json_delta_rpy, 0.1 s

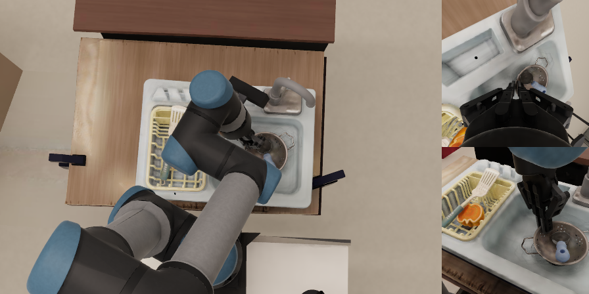R 258 -71 67, -18 -30 -94, -47 -81 35, 7. Camera 17 -17 1539, 15 0 -99, 6 -100 1

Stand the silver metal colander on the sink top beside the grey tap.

{"arm": {"position": {"x": -0.2, "y": 0.4, "z": 0.8}, "grip": 0.01}}
